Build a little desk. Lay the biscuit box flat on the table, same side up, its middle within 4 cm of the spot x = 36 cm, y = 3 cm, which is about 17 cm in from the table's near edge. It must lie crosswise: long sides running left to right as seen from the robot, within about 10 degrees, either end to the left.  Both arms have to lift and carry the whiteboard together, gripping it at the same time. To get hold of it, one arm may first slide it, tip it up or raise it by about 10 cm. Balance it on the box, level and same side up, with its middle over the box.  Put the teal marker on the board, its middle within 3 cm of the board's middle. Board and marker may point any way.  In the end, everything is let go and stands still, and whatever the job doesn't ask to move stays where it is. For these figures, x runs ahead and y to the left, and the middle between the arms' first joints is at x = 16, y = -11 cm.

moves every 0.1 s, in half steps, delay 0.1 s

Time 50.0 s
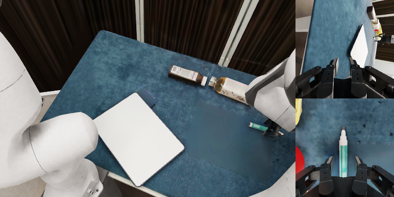C561 R613716338499600499467499406042e571562288 L404696357585553495553415497023e414565331

hold
R500500500
hold
hold
R498500501502500499460
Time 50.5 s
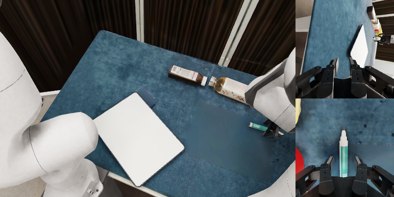C561 R613717339499600499467499406042e571562288 L404696357585553495553415497023e414565331

R498500501502500499460
R499500498500500500462
R502500499500500500472
R500498500500500500482
R500500500500500500484
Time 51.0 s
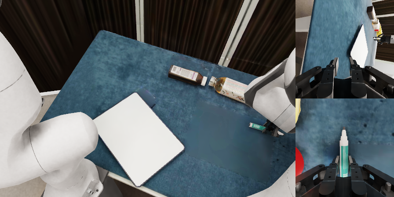C561 R613717339500600500467500406016e571562287 L404696357585553495553415497023e414565331

R500500500500500500484
R500500500500500500484
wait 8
R500488500
R500474500
R494452500
R485440500
R458456504
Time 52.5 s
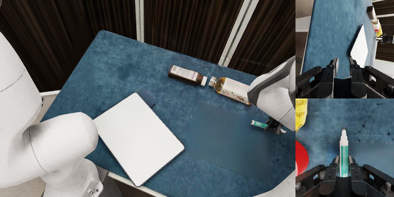C561 R612708339500600500467500406016e569559282 L404696357585553495553415497023e414565331

R440476506
R444494506
R447496507
R442496507
R426500510
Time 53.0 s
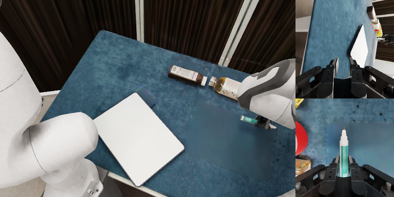C561 R597705341499600500467500406016e565555274 L404696357585553495553415497023e414565331

R453500507
R460498504
R450498504
R422498505
R448500505
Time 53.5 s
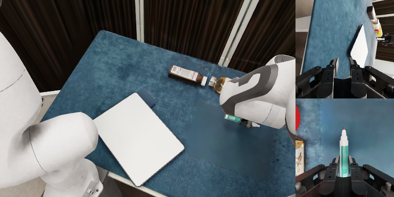C561 R581705342499600500467500405016e562554272 L404696357585553495553415497023e414565331

R460498502
R451498501
R422498500
R448500500
R460498502
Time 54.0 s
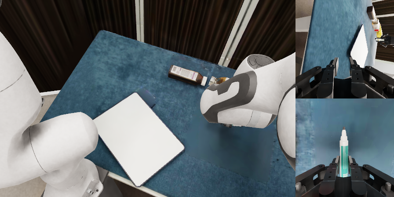C561 R567704342500600500467500405016e559553270 L404696357585553495553415497023e414565331

R450498499
R421498498
R449500498
R461500499
R449498498
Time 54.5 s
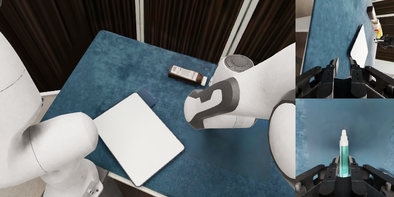C561 R555704342500600500467500406016e556553270 L404696357585553495553415497023e414565331

R420498497
R448498496
R462500497
R450500495
R421498492
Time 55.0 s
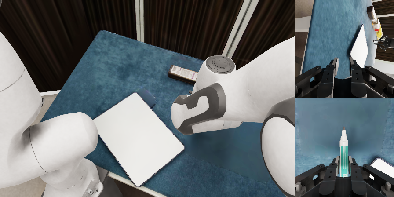C561 R540704341500600500467500406016e553553269 L404696357585553495553415497023e414565331

R448500496
R460500497
R450502495
R422500490
R449502493
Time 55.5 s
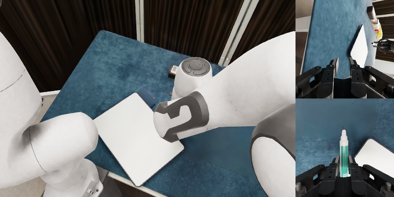C561 R524703339500600500467500405016e550553269 L404696357585553495553415497023e414565331

R459502496
R449502493
R421500488
R449500491
R460500493
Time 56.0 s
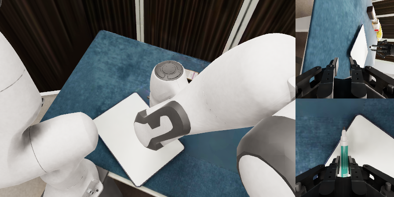C561 R510703336500600500467500405016e546554270 L404696357585553495553415497023e414565331

R450502490
R421502483
R449502491
R464506496
R465508493
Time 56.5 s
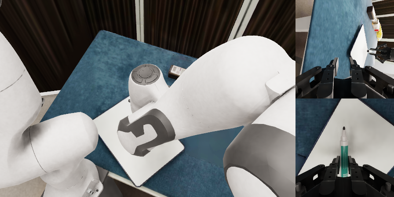C561 R499703334500600500467500406016e542555271 L404696357585553495553415497023e414565331

R447510488
R462508492
R486516502
R494524500
R491526499
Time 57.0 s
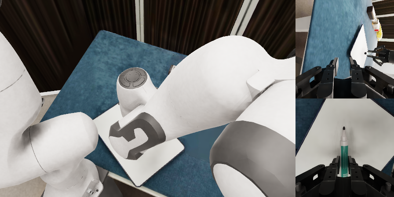C561 R491706332500600500467500406016e539557274 L404696357585553495553415497023e414565331

R493520499
R494514500
R496514502
R496516502
R496518502
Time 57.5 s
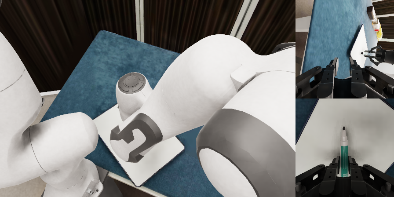C561 R490710332500600500467500406016e537558277 L404696357585553495553415497023e414565331

R496512502
R497506503
hold
hold
hold
